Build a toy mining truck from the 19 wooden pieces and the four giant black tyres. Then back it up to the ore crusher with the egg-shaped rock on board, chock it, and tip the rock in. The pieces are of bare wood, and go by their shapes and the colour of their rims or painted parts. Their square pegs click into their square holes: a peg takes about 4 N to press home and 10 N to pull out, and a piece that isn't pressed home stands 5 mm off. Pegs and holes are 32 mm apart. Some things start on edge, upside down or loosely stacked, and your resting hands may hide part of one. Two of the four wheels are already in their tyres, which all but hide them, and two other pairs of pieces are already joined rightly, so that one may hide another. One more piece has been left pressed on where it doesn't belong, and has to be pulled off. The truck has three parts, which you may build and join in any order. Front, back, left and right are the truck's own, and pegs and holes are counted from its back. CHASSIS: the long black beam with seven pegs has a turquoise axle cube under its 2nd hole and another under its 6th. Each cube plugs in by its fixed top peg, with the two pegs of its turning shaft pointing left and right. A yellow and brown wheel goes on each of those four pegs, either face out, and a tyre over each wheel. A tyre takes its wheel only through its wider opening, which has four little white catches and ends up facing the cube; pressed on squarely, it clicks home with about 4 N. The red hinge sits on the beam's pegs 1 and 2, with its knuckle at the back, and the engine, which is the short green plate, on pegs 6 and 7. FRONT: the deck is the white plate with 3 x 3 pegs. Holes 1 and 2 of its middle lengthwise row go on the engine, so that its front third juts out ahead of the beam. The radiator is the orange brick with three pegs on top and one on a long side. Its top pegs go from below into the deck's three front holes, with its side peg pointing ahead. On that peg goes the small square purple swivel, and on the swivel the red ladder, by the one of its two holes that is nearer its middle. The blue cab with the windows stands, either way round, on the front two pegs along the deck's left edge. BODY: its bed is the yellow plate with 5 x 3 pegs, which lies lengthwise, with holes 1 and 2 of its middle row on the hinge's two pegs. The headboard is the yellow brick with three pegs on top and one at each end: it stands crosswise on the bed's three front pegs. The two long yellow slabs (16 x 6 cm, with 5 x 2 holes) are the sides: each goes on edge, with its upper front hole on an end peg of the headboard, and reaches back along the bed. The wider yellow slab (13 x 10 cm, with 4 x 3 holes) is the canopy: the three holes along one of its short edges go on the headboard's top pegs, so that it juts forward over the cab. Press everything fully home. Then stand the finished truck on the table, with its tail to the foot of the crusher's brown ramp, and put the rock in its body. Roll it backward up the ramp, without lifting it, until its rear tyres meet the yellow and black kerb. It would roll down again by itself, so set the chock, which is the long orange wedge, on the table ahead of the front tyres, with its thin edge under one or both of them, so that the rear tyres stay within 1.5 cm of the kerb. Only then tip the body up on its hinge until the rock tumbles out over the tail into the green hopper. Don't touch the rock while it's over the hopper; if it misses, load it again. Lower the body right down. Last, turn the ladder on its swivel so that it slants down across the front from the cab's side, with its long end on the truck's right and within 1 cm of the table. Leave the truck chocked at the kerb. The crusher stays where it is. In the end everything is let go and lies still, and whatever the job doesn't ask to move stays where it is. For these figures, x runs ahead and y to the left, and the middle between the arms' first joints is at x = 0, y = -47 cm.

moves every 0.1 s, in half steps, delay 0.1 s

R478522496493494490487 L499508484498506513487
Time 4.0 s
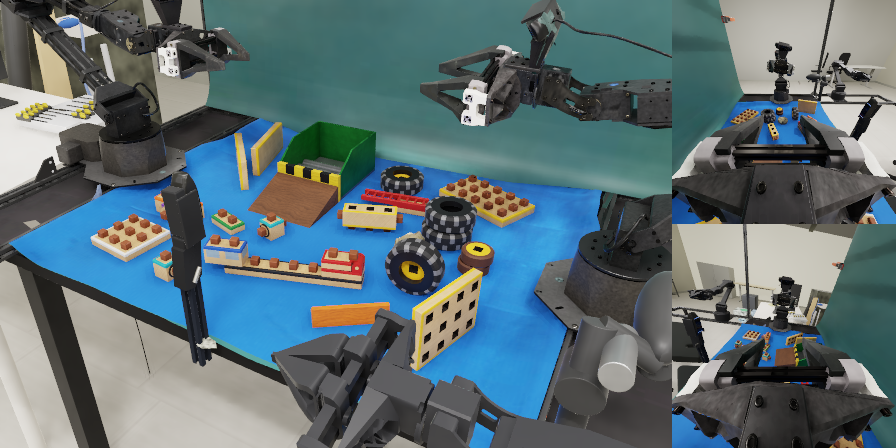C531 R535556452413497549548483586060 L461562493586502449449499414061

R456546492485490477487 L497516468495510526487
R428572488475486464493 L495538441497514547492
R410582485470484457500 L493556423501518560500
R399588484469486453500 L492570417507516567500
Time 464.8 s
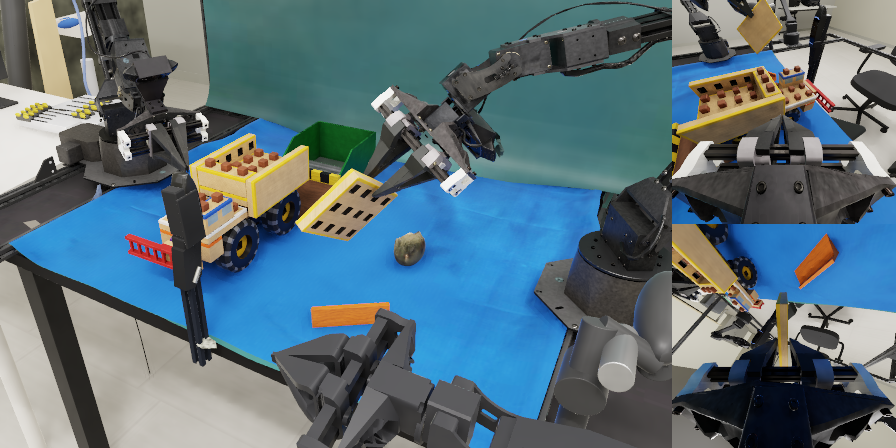C531 R506578414421562494548555432015 L440600467554535424418501442000

R375454579544514564490
R375464579555518557490
R373464578564520554490
R373476584566532547490
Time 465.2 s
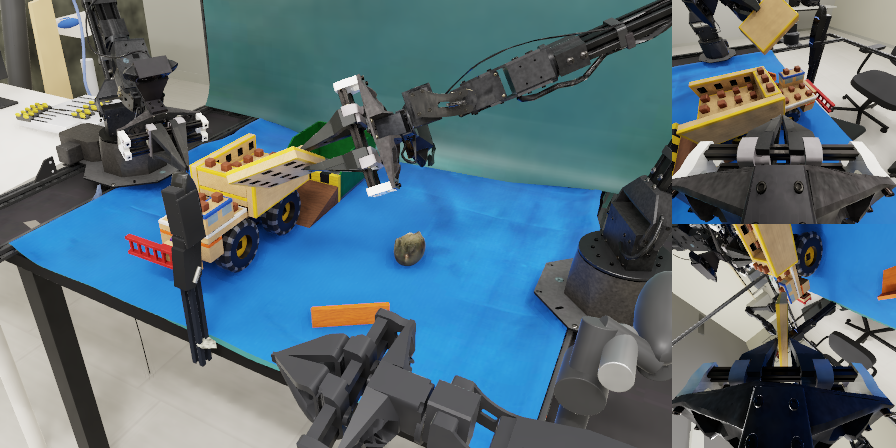C531 R485576427407532515522585452015 L440600467554535424418501442000

R375486579571538541490
R387512567569540529490
R399534560565542522490
R434536537543528512490
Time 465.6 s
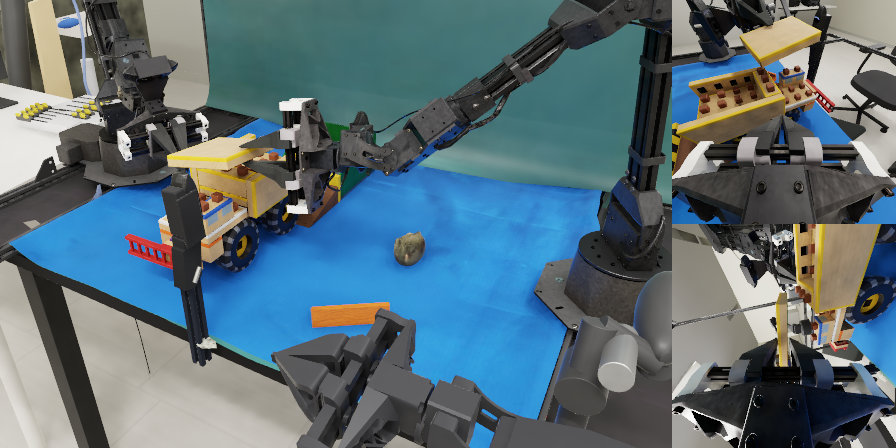C531 R464583440410506544502600490015 L440600467554535424418501442000

R466526519525516507490
R485498505512506507490
R491476498507502508490
R493474498504500505490
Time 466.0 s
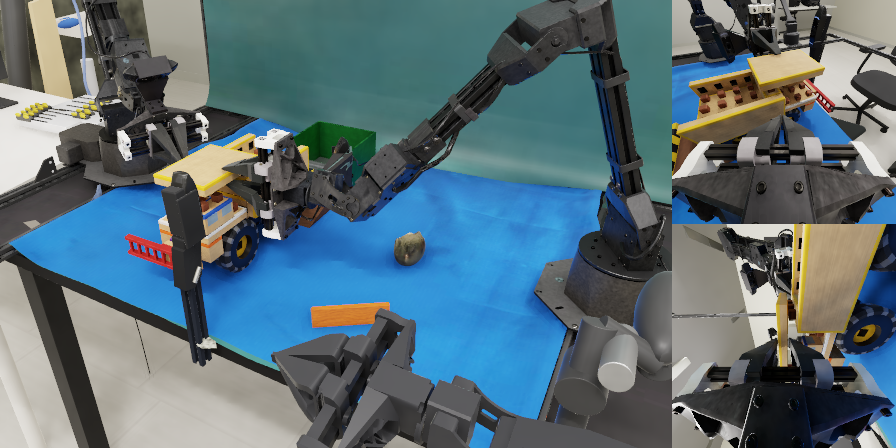C531 R461590443414501550501600500015 L440600467554535424418501442000

R495476497504500505490
R496474499504500505490
R497474497504500505490
R497476497504500505490
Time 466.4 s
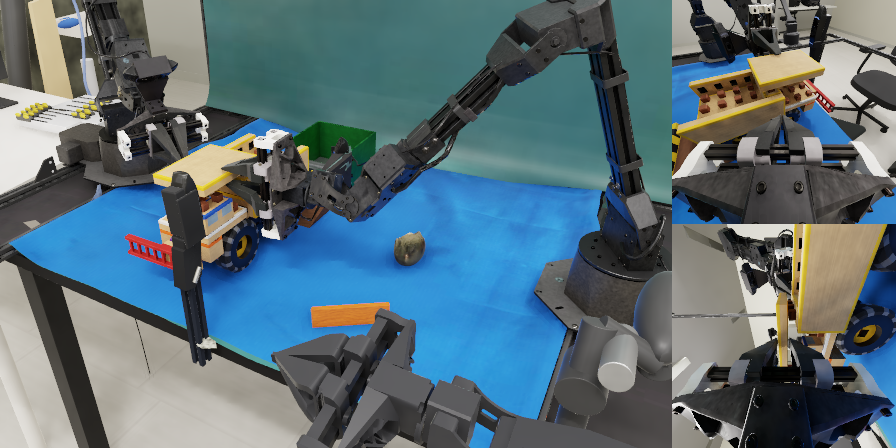C531 R461590443414501551501600500015 L440600467554535424418501442000

R497478497502500506490
R497480497
R499484498
R500488500
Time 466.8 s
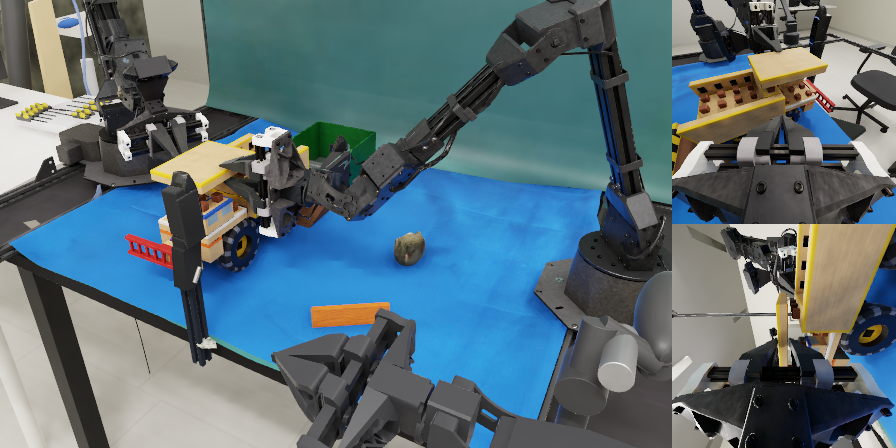C531 R460588443414499551500600501015 L440600467554535424418501442000

R502490499
R502490499
R500494500
R500498500
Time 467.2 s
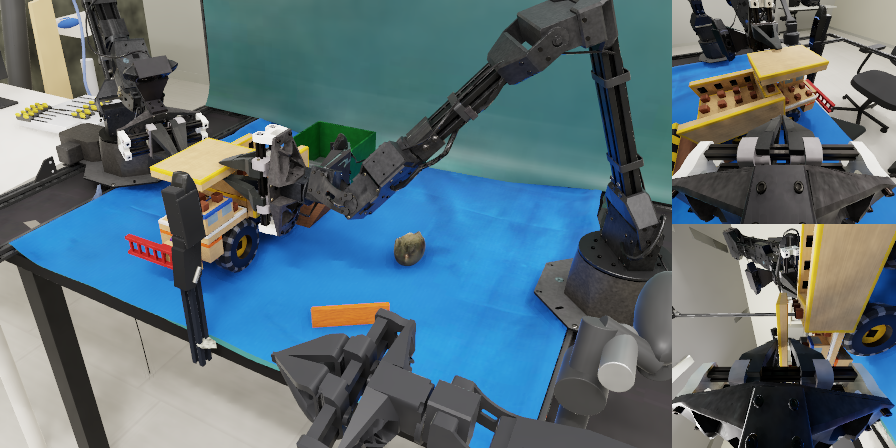C531 R460587443414498551499600501015 L440600467554535424418501442000

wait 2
R499504498
R498510499498498499490
R498512501
R500514500
R501514502
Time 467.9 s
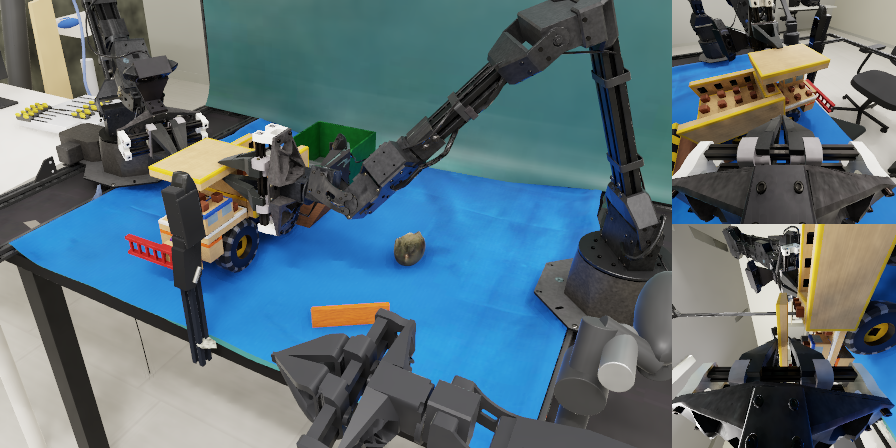C531 R460587442413498550498600500015 L440600467554535424418501442000

R501516502
R501518502
R501518502
R501518502
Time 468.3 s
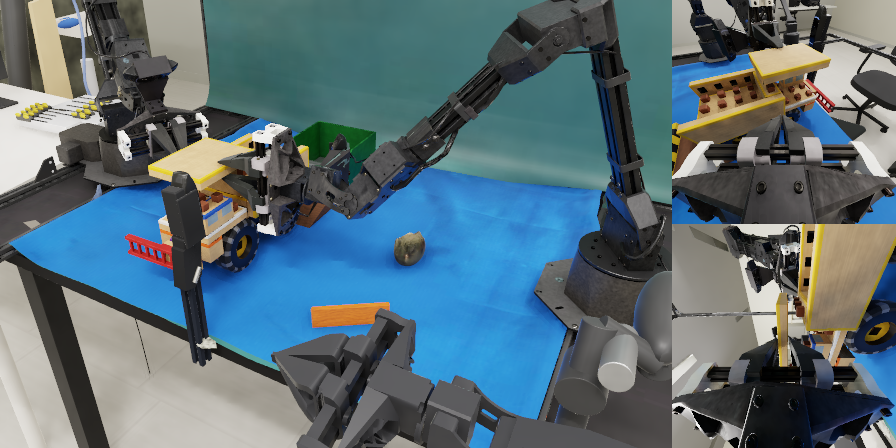C531 R460587442413498550497600500015 L440600467554535424418501442000

R501520502
R501520504
R501520502
R501522502
R501516502
R501510502
